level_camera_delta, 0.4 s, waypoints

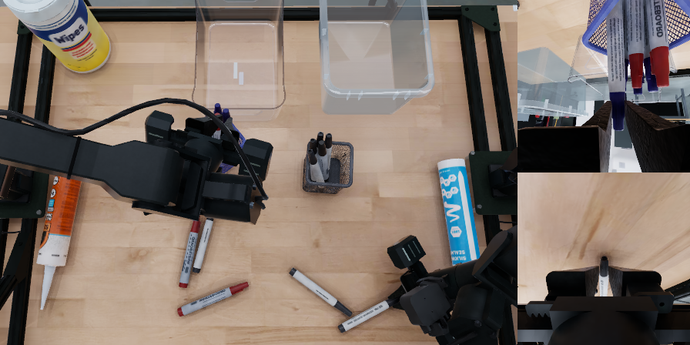R 248 757 -63, -49 83 -25, 45 0 -89, 13. L -54 612 221, 27 60 75, -95 5 30, 11. Camera 773, 0 98 22, 100 0 0

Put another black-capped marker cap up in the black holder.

R499482502501499501487 L500524499500501500510
